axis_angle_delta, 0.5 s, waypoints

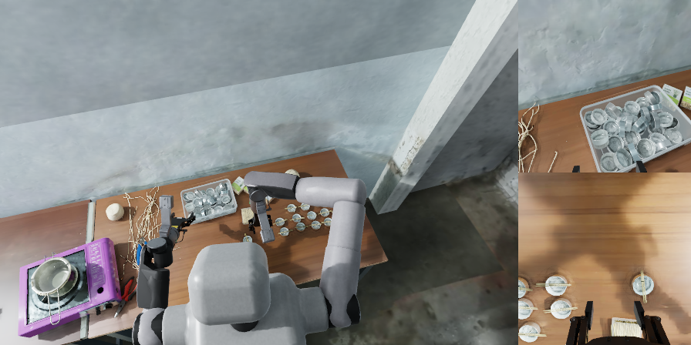R 376 -71 111, -14 -2 -99, -11 99 -1, 50. L 456 236 146, 79 -12 -61, -15 -99 1, 70. Camera -128 -39 1269, 56 -4 -83, -11 -99 -3

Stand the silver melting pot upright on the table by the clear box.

right position: 0.0 0.0 0.0; rotation: 0.98 0.01 0.22 0.1; gripper: 5.1
left position: -8.1 16.9 5.7; rotation: 0.04 -0.03 1.00 7.1
